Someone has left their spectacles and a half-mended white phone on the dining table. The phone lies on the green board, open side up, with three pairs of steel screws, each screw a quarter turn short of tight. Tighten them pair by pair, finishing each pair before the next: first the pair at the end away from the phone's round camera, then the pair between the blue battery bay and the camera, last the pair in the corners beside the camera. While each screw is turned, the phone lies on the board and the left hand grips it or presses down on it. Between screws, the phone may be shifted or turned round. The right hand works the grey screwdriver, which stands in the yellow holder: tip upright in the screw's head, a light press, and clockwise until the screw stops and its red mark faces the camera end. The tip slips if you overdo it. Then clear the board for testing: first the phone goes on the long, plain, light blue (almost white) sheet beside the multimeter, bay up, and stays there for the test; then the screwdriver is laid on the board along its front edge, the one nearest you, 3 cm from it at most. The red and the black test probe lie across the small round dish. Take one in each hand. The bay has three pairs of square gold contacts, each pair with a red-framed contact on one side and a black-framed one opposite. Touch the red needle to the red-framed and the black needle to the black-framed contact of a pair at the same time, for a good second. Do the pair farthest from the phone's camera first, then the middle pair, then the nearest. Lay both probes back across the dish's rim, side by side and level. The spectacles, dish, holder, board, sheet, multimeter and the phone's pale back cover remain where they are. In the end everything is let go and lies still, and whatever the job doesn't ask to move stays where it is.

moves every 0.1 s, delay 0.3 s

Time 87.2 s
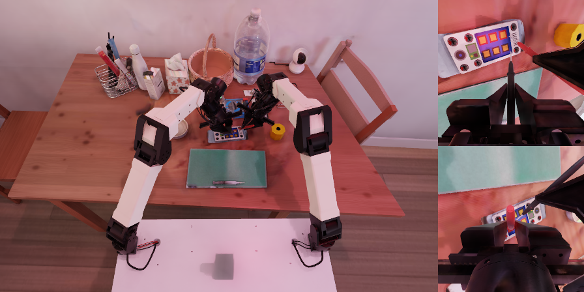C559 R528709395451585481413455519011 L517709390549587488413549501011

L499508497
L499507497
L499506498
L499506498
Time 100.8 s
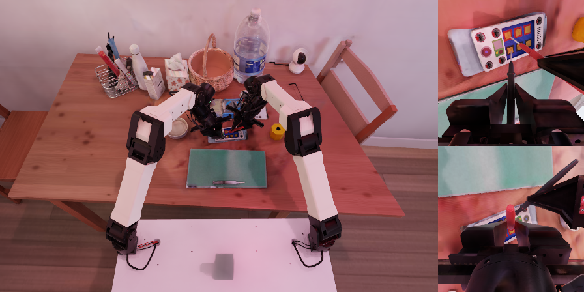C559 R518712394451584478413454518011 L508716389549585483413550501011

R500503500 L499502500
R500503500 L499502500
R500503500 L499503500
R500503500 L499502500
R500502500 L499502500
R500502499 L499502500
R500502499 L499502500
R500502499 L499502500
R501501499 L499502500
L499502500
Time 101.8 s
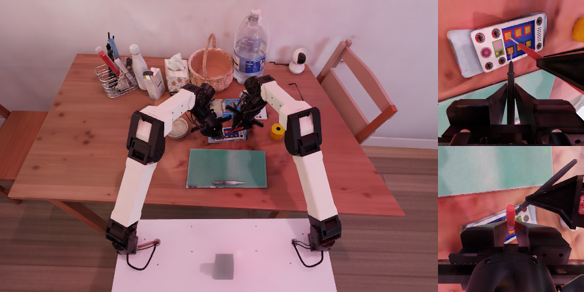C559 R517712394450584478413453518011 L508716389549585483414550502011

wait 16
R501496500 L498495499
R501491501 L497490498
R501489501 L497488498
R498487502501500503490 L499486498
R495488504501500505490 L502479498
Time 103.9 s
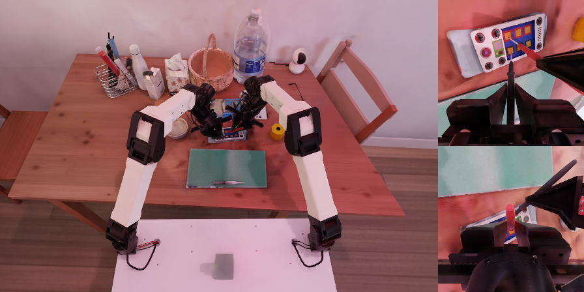C559 R518712394452585477413455518011 L508716389549586483413550502011

R494489505502500506490 L504471499499500496490
R494490504502500506490 L499473502503499497490
R494491504501500506490 L493479504507498499490
R493490506502500506490 L485486509511497501490
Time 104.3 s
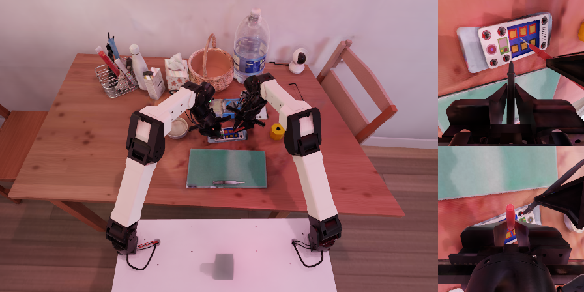C559 R519711393455586476411459519011 L506714389545588483411546502011

R494490505502500506490 L481488514515496502490
R496486503501500504490 L477490517518496503490
R497480502501500503490 L476490518519496503490
R491483502505501500490 L475491520520496503490
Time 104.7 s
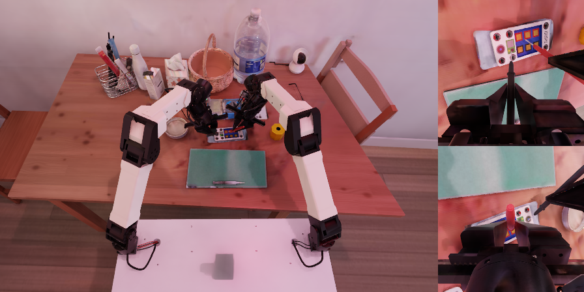C559 R519710394453585477412457519011 L500711390539592493408540503011

R485489503508501498490 L475492520520496504490
R476493508514502496490 L475491520521496504490
R469496509517503495490 L476491520521496504490
R465498512520504494490 L476491521521497504490
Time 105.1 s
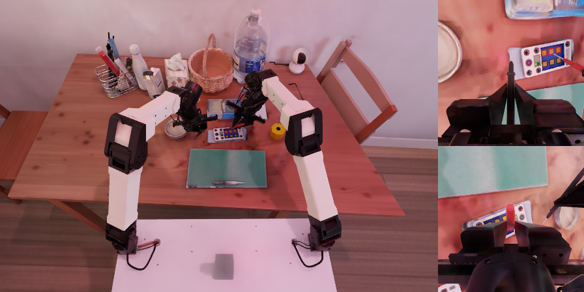C559 R518706394452586480412455518011 L488712395529595515404528504011

R463499514522505494490 L476491522521497504490
R464500515523506493490 L475490522521497504490
R464499516523506493490 L475490522522497505490
R478497512515504496490 L475493522522497505490
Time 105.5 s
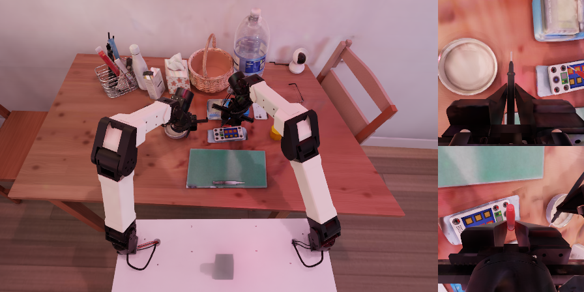C559 R506706395459591498409460510011 L476713401516591538401516503011

R492496508507503499490 L477496521521497505490
R501497506502502500490 L488493517515500501490
R500497505 L491491516514501501490
R499497503 L491494515514501501490
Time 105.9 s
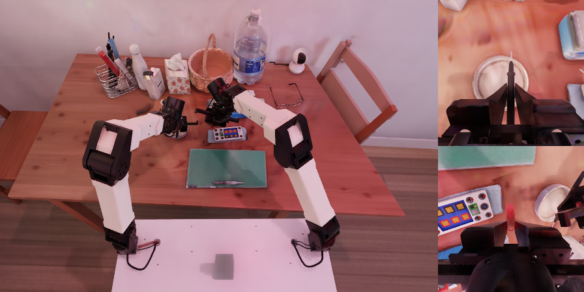C559 R495707398467592519406465505011 L463715406502581559400504499011

R499498503 L493495512511500500490
R500499503 L501497510507502498490
R500499502 L506501507504503497490
L507500505503503497490
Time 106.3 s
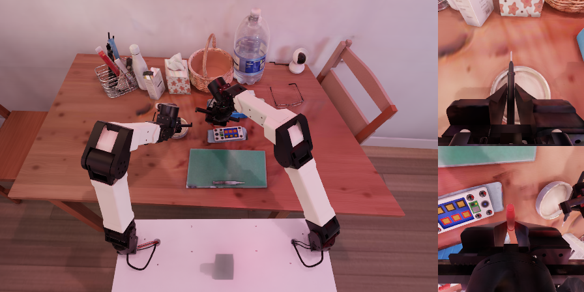C559 R495707399467592520406466505011 L456717410495571570400497495011

L507499505503503496490
L508499505503503496490
L508501504502503496490
L508497504502503496490
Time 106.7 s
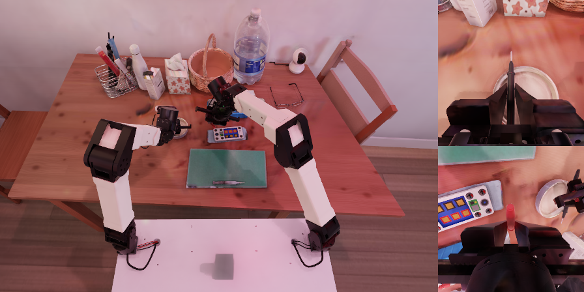C559 R495707399467592521406465506011 L455719411494569572400496495011

L507497505502503496505
L507499505502504496500
L507499504502504496500
L508498504502504496507
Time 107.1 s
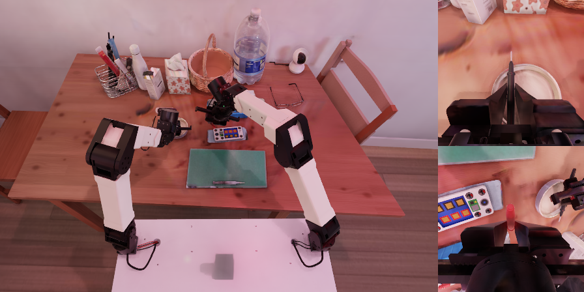C559 R495707399467592521406465506011 L455722411494569572400496494011

L508499503501503496500
L508499502500503497514
L507499501499504497500
L507497501500504497496
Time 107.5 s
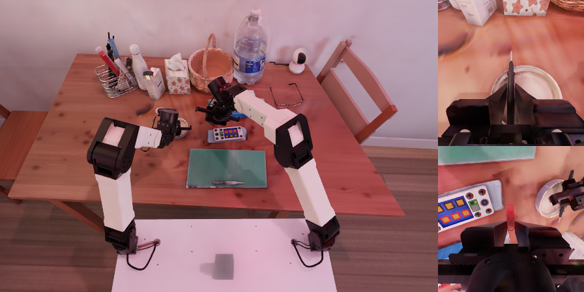C559 R495707399467592521406465506011 L455722412494567574400497494011

L508494503501504496490
L509493504502504496494
L509493504502504496500
L507493504502503496500
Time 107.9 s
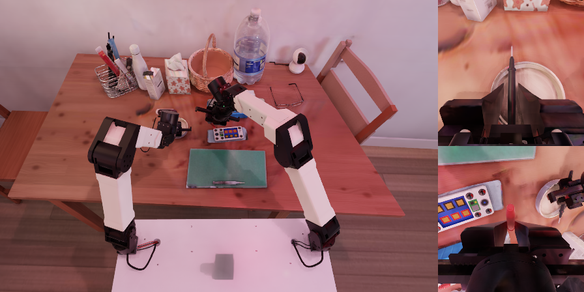C559 R495707399467592521406465506011 L455724411493569572400496494017

L504494503501501498500
L502496502
L501498501
hold
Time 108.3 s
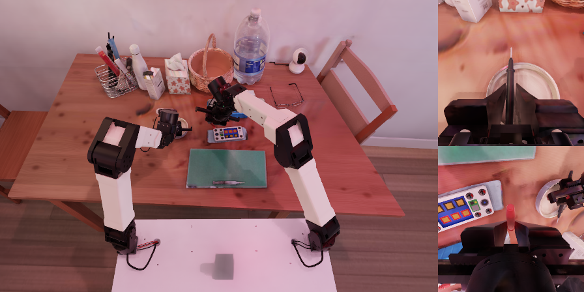C559 R495707399467592521406465506011 L457723411497568573400499497014

hold
L501494500500500500506
L501488500500500500506
L500478500
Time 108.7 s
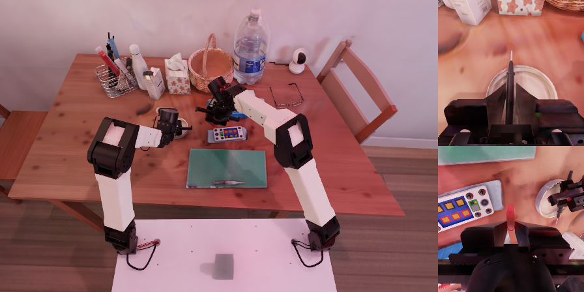C559 R495707399467592521406465506011 L457722412497568573400499497014

L500472499
R492500502505501499490 L491477497500500500508
R484501504509502497490 L482487495499500500508
R478500506512502496490 L471493492498500500525
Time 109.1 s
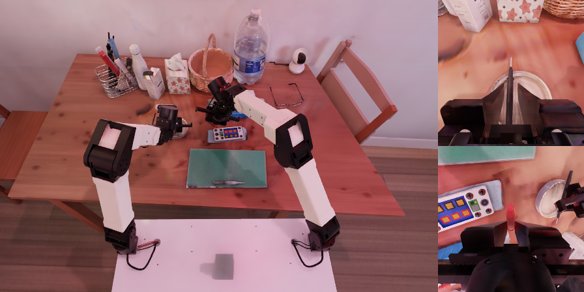C559 R495707399467592521406465506011 L457716412498568574400499497019

R476501505513502496490 L466494489499501500522
R479502506513503496490 L465493489499501501513
R480501508513503496490 L465494490500501501523
R480502508513503495490 L465494489500501500521
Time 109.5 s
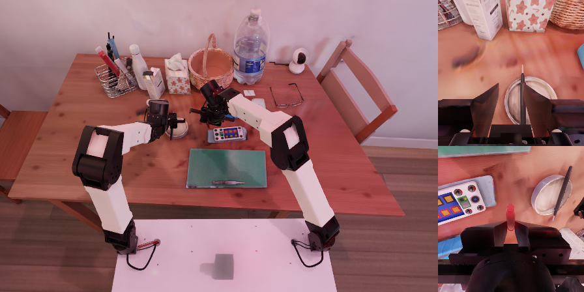C559 R489707400471590531405469503011 L450709410498568574400500496040

R479501506513503495490 L465495488499501500512
R479503506513503495490 L466494488499501500522
R480503507513503496490 L466495488499502500521
R480504507512503496490 L466496488499502500512
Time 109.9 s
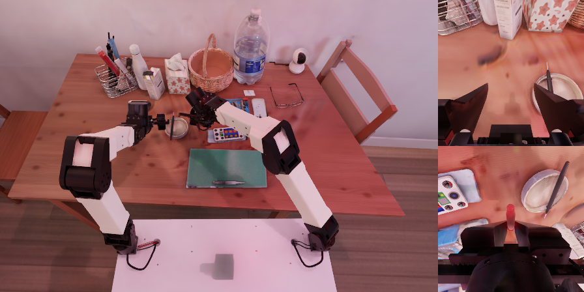C559 R481708402478586546403474501011 L435706407497568574400501496066

R476507508515503495490 L471496489
R472510507517503493490 L475497490
R475511507516503493490 L486500494
R478509504514502494490 L496501497
